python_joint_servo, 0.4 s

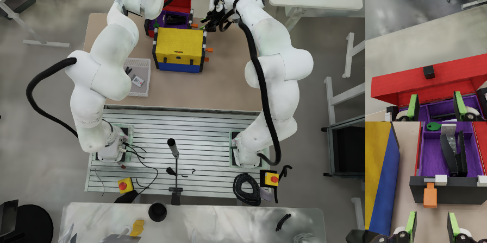R joints 26 21 -14 -106 66 123 -110, 624 -103 120, 6 77 -64, 100 -8 -1, 40. L joints -68 22 49 -98 -11 156 -5, 727 82 268, 67 -13 -73, -22 -97 -3, 44. Camera -173 -29 1164, 22 1 -98, 4 -100 0
right.servo_j([0.457, 0.364, -0.239, -1.859, 1.160, 2.145, -1.917])
right.gripper.move(0.040)
left.servo_j([-1.194, 0.393, 0.852, -1.717, -0.183, 2.728, -0.089])
left.gripper.move(0.044)

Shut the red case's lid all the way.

right.gripper.move(0.039)
left.servo_j([-1.248, 0.475, 0.939, -1.680, -0.161, 2.744, -0.272])
